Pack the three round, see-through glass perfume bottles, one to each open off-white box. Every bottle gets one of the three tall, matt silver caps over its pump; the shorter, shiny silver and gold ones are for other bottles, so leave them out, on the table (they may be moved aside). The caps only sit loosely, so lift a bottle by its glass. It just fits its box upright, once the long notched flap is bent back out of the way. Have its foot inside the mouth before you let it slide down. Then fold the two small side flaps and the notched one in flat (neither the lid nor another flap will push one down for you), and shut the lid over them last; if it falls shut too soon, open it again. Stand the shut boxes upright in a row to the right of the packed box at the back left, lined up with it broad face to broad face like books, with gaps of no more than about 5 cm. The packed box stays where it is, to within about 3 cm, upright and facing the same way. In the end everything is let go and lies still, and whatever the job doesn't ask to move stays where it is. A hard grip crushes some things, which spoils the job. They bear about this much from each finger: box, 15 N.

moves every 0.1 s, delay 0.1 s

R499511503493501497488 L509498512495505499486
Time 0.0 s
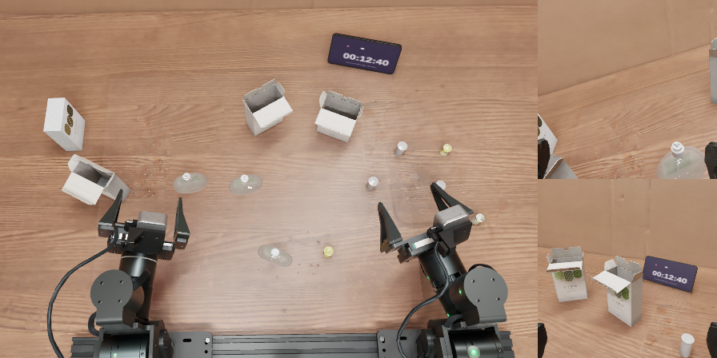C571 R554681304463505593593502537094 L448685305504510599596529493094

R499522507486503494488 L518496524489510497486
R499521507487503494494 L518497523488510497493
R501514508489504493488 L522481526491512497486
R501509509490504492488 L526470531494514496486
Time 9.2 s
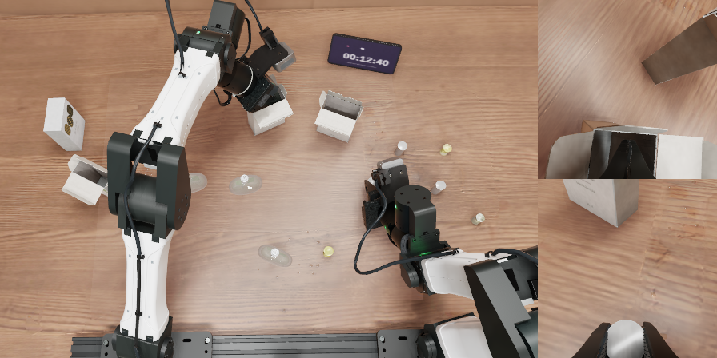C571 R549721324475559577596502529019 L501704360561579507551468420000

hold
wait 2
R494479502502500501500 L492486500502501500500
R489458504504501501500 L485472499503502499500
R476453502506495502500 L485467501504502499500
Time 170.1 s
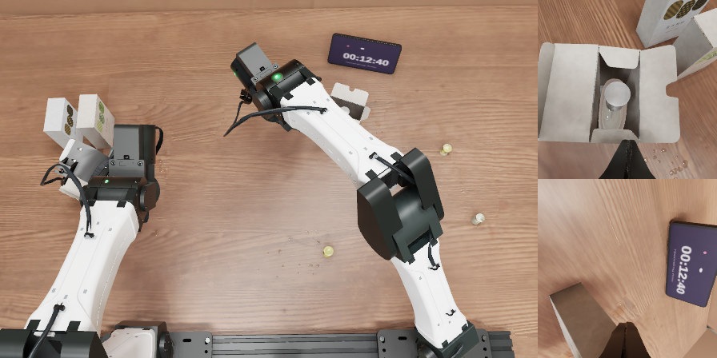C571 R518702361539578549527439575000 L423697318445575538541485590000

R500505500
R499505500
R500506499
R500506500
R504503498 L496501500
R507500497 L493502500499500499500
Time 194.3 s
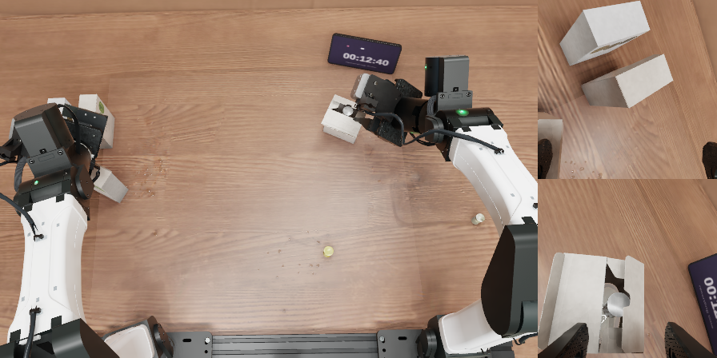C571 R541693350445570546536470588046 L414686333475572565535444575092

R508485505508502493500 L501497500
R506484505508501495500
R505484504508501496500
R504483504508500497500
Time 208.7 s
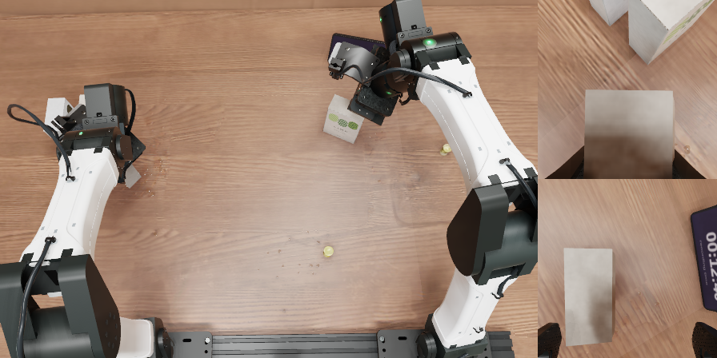C571 R541691357478594527540484590076 L423702329467589530567500575037

R498499485484500511495 L523497519500527501500
R496497491490500508495 L514497521500527501500
R495497496496499506495 L507498524500527501500
R494498498499499504495 L501498527501527501500
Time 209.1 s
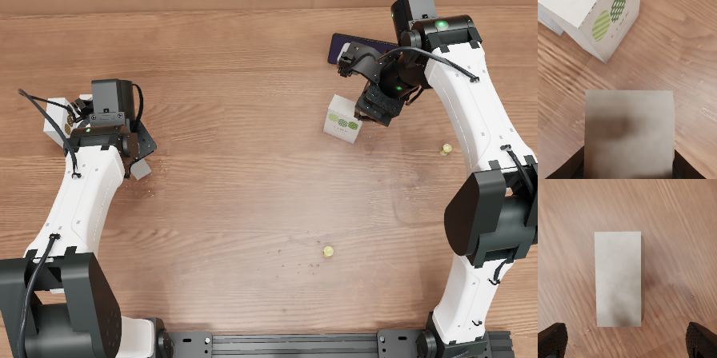C571 R542691353471595512542502591069 L429702335475590537583500555037

R496499497499499502495 L497498528500527501500
R497500497499499501495 L497498520500520501500
R498500498499499501495 L499497519501520500500
R498500498 L499497517501519500500
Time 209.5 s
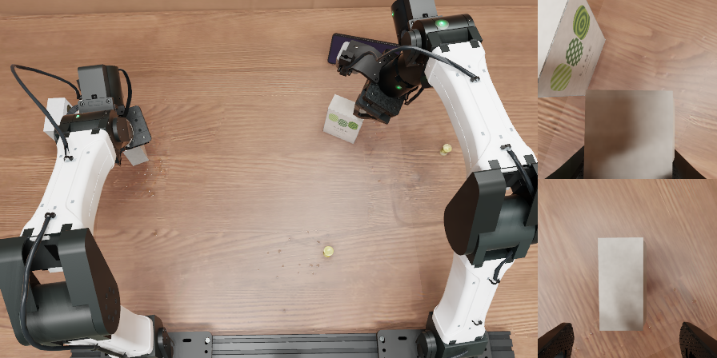C571 R541691353469594511542503591062 L428702342484590541593501536037

R498500499 L497497518501518500500
L499498514501514500500
L500499511501513499500
L501499509501512499500
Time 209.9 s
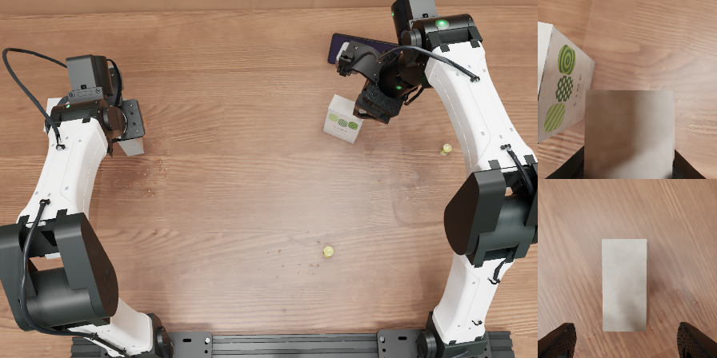C571 R541690353468594511542504591060 L427702347489590543598501522037

L499499510500511499500
L499500509500511499500
L499500510501511499500
L500500508501510499500
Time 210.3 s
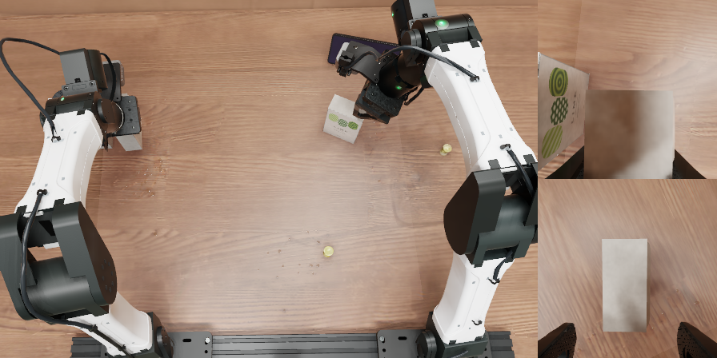C571 R541691353468594511541504591060 L426702349493590543599501513037

L501499505501507499500
L502498503501505499500
L502498502501503499500
L501498502
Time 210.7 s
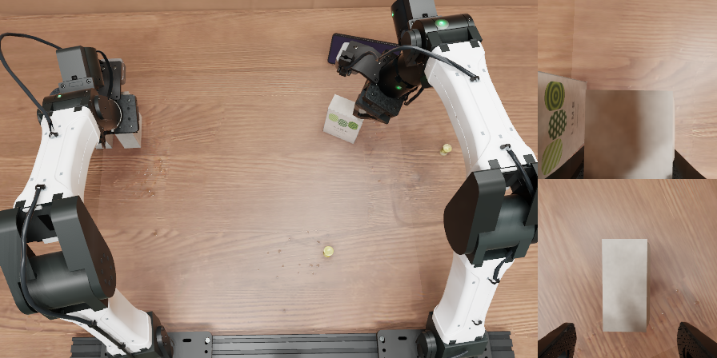C571 R541691353468594511541504591060 L426703351495590543600502507037

L501498501
L501498501
hold
hold
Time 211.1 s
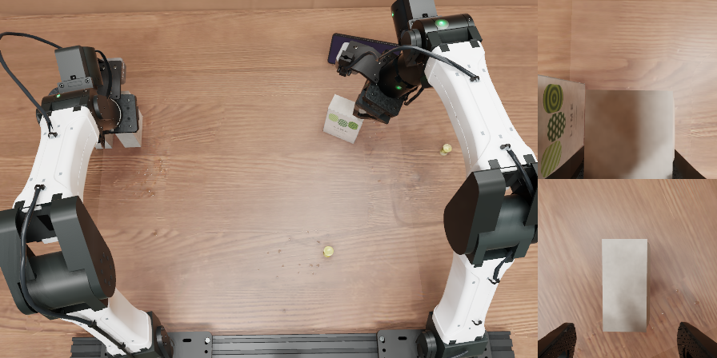C571 R541691353468594511541504591060 L426702351497590544600501506037

hold
hold
hold
R494514499 L498508499499500499500
R489525499499500500500 L497513499
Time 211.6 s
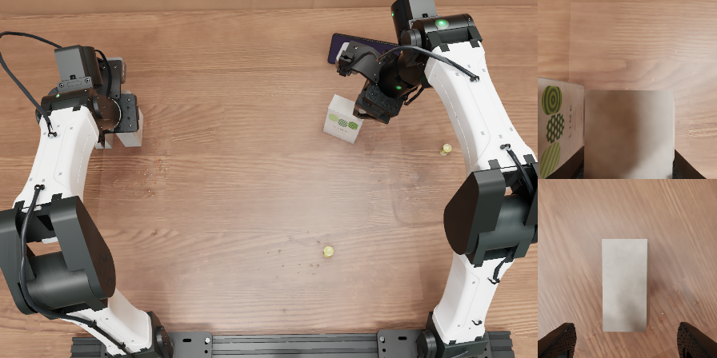C571 R541691353468594511541503591060 L426702351497590544600500505037

R488534495496501499500 L497518499498500499500
R488529491494501499500 L499517498
R491527492495501499500 L501517496
R494525495497501499500 L501515496
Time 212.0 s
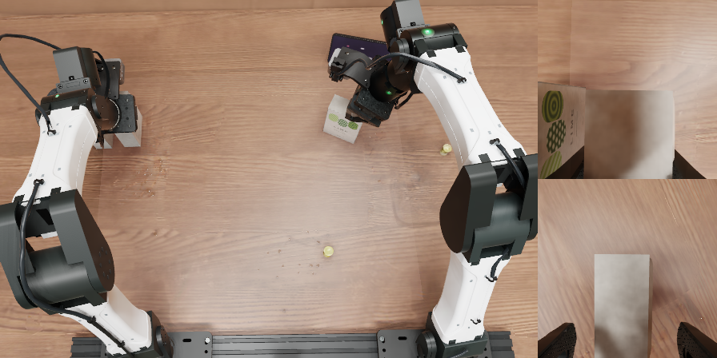C571 R538697354468594511541503591060 L425705352498590544600500506037

R496524495497501499500 L501516494
R495524493496501499500 L502517493497500499500
R496521493496501499500 L502518492497500499500
R496519493497501499500 L502518491496500499500
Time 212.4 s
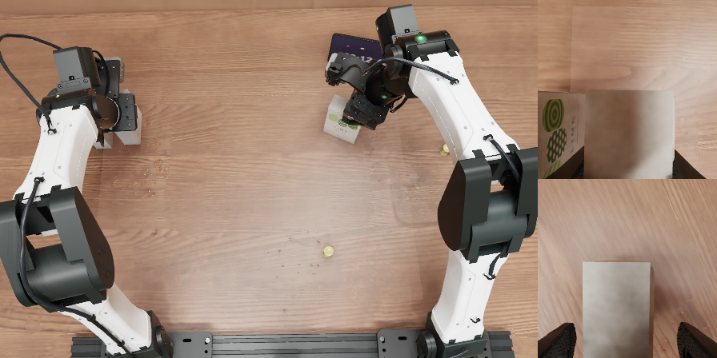C571 R537702355467594512541503591060 L424705353497589546600500505037

R496518494497501499495 L502518492496500499500
R496518495498501499495 L502517493497500500500
R496518496498501499495 L502516494
R497516494497501499495 L502514493
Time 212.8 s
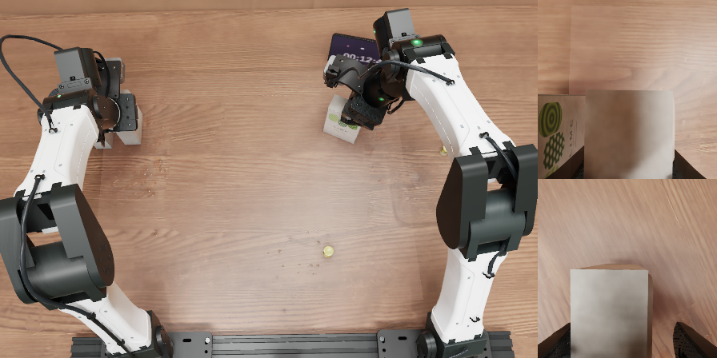C571 R537704356467594513540502591055 L424706354498589546600500505037

R497514493497501499500 L502515491
R497511493497501499500 L502515491497500500500
R498511493497501499500 L502515491
R498510493497501499500 L502515491497500499500
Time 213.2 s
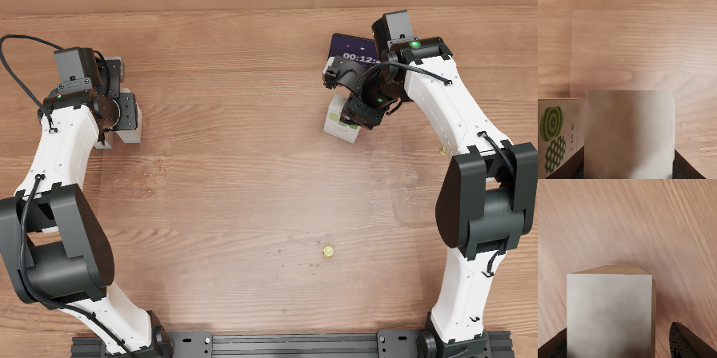C571 R537706356467594513540502591051 L424706354497589546600500505037

R498510493497501499500 L502512492497500499500
R498508494 L501506496
R499505496 L501505497
R500502498 L501505497
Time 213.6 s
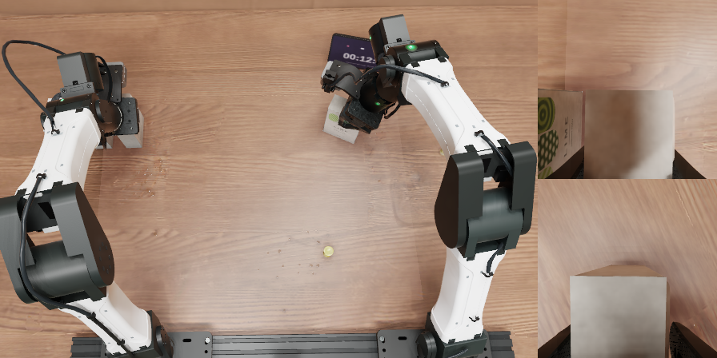C571 R536708354467594511541504591051 L424708353498589545600500505037

R501501500500501499495 L501504497
R501500500500501499495 L501504497
R500500500500500500495 L502504497
R500500500500500500495 L502504497
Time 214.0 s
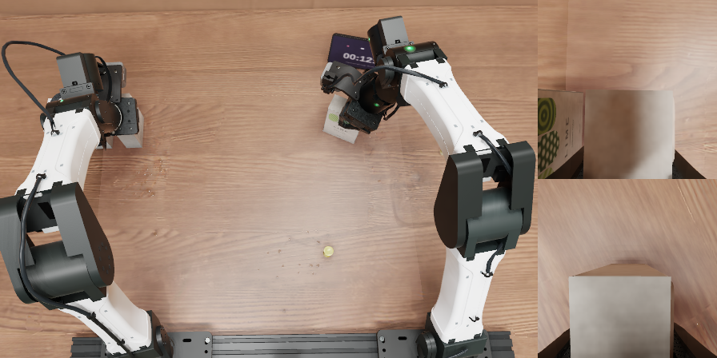C571 R536708354468594511542504591046 L424708353498589545600500506037

R500499500500500500495 L502504497
R500499500500500500495 L502504497
R500500500500500500495 L501504497
R500500500500500500495 L502504497
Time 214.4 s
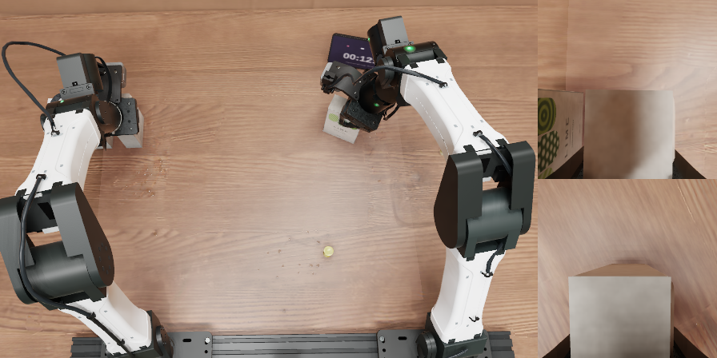C571 R536708354468594511542504591038 L424709353498589546600500506037

L501503497
L501503497
L501503497
L501503498
L501502498
L501502499
L501502499
L501502499
L501502499
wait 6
R497485501502500500500 L500501499499500500513
